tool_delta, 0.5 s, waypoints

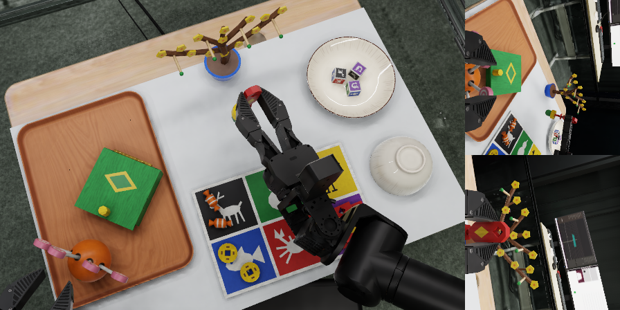R 32 729 300, -44 9 89, 89 21 41, 28. L -269 708 -7, 35 45 82, 92 -1 -39, 43. Camera 877, 0 96 26, 100 0 0

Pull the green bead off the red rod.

R515526449509505525472 L544517552492508504499
